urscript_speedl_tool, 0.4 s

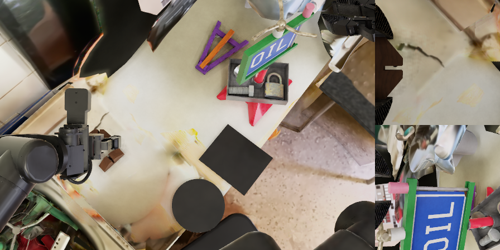R 298 683 464, -58 59 55, -68 2 -74, 29. L -227 958 273, 2 93 37, 100 -2 -2, 72. Camera 1040, 0 95 31, 100 0 0

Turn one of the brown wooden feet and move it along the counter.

speedl(in_tool([0.000, 0.000, 0.000, 0.00, 0.00, 0.00]), a=5) # right
rq_move(176) # right
speedl(in_tool([-0.025, 0.027, -0.020, -0.26, -0.01, 0.67]), a=5) # left
rq_move(180) # left
